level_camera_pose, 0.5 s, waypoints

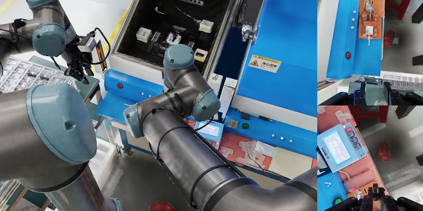R 52 829 482, 0 100 -1, -72 0 -69, 13. L -244 763 612, 19 98 -7, -30 -1 -95, 34. Camera 937, 0 84 54, 100 0 0
R513707370500600499428500431013 L439691403519598493470499405034

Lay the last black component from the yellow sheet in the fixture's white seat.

R480720393500600500471500404000
